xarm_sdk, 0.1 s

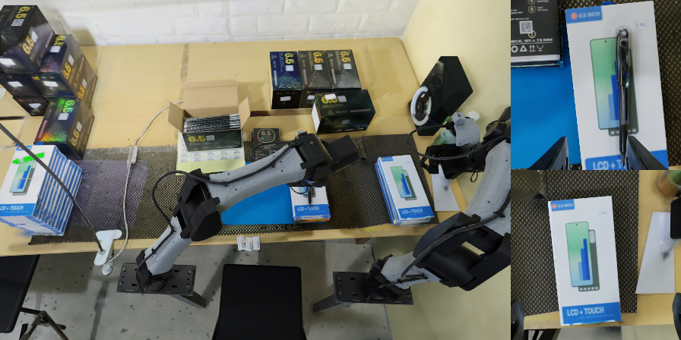R 287 -446 222, 39 5 -92, 10 -100 -1, 98. L 262 -94 158, 38 -1 -93, 1 -100 2, 38. Camera -125 24 917, 47 1 -88, 4 -100 0
right.set_servo_cartesian([286.6, -446.4, 221.6, -179.2, -23.3, 5.2])
right.set_gripper_position(848)
left.set_servo_cartesian([262.5, -93.9, 158.3, 178.8, -22.1, 0.9])
left.set_gripper_position(331)

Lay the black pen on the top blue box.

right.set_servo_cartesian([286.8, -446.4, 221.6, -179.2, -23.4, 5.2])
right.set_gripper_position(850)
left.set_servo_cartesian([257.7, -69.2, 172.3, 180.2, -21.5, -0.1])
left.set_gripper_position(338)
